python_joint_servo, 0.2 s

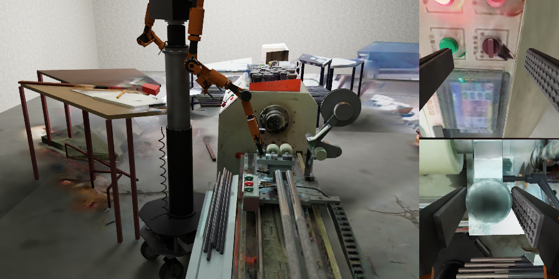R joints 83 -91 -60 -66 -3 40 12, 227 -485 252, 24 -22 -95, -64 -77 1, 45. L joints -90 -57 147 -73 36 5 23, 473 291 372, 55 -44 -71, -58 41 -70, 71. Torso joints 420. Base. Camera -1000 -1881 988, 51 79 -34, 84 -54 0
right.servo_j([1.444, -1.595, -1.053, -1.150, -0.048, 0.705, 0.211])
right.gripper.move(0.045)
left.servo_j([-1.567, -0.999, 2.571, -1.282, 0.630, 0.096, 0.408])
left.gripper.move(0.071)
torso.move(0.420)
base.move(0.000, 0.000, 0.000)

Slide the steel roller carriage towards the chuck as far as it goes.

right.servo_j([1.484, -1.639, -1.053, -1.140, -0.130, 0.710, 0.249])
right.gripper.move(0.043)
left.gripper.move(0.073)
